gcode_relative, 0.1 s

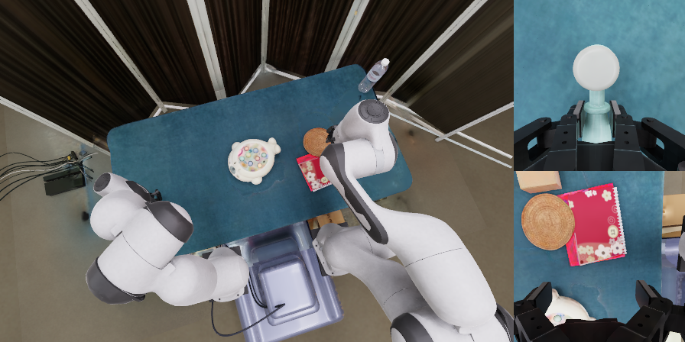R 324 -250 312, -1 0 -100, -100 -1 1, 85. L 305 490 54, -20 -14 -97, -57 82 0, 25. Camera 130 66 1164, 21 -4 -98, -21 -98 0

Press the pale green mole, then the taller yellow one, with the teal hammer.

T2 G91 G1 X3.4 Y-9.3 Z16.8 A0.4 B-0.2 C1.5 S13.1
